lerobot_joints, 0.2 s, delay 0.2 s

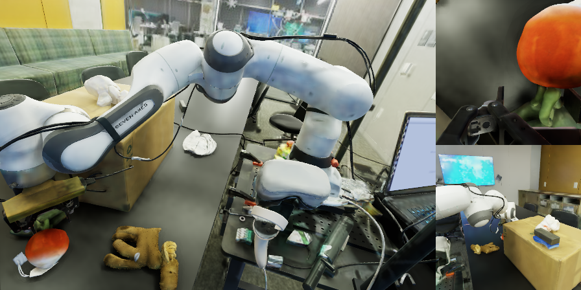R joints 4 80 51 -61 -58 117 82, 629 401 43, -2 -3 -100, 48 88 -4, 68. Camera 179 664 566, 17 -86 -49, -95 -28 15
{"j1.pos": 4.4, "j2.pos": 79.7, "j3.pos": 51.4, "j4.pos": -60.7, "j5.pos": -58.4, "j6.pos": 116.8, "j7.pos": 81.9, "grip.pos": 76}

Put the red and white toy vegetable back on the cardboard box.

{"j1.pos": 5.8, "j2.pos": 81.7, "j3.pos": 51.0, "j4.pos": -57.6, "j5.pos": -58.6, "j6.pos": 118.5, "j7.pos": 81.7, "grip.pos": 32}
